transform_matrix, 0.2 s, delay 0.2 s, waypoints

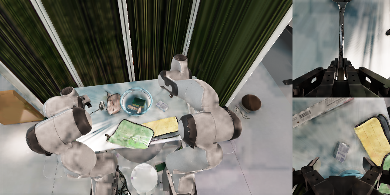R 486 -233 254, 0 0 -100, -94 34 0, 85. L 389 408 125, 0 -1 -100, -84 -54 1, 12. Camera -186 -17 1254, 53 -2 -85, -5 -100 0
right matrix: -0.337 -0.941 -0.003 0.486 -0.941 0.337 0.004 -0.233 -0.003 0.004 -1.000 0.254; gripper: 0.085
left matrix: 0.537 -0.843 -0.002 0.389 -0.843 -0.537 -0.007 0.408 0.005 0.005 -1.000 0.125; gripper: 0.012

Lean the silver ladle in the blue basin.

right matrix: -0.336 -0.942 -0.007 0.485 -0.942 0.336 -0.001 -0.256 0.003 0.006 -1.000 0.261
left matrix: 0.537 -0.843 -0.003 0.395 -0.843 -0.537 -0.001 0.394 0.000 0.003 -1.000 0.145; gripper: 0.000
